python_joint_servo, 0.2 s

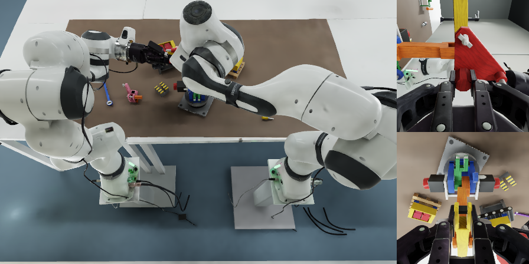R joints 0 -28 53 -119 11 114 -133, 274 32 298, 29 3 -96, -3 100 2, 22. L joints 21 -18 -26 -147 -85 75 42, 337 128 298, -24 -97 -2, 0 -2 100, 23. Camera -294 6 982, 42 2 -91, 1 -100 -2
right.servo_j([0.007, -0.496, 0.918, -2.084, 0.196, 1.982, -2.314])
right.gripper.move(0.022)
left.servo_j([0.372, -0.310, -0.451, -2.561, -1.479, 1.315, 0.736])
left.gripper.move(0.023)

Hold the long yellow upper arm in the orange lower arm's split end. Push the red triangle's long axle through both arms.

right.servo_j([0.010, -0.503, 0.911, -2.088, 0.196, 1.978, -2.317])
right.gripper.move(0.000)
left.gripper.move(0.000)
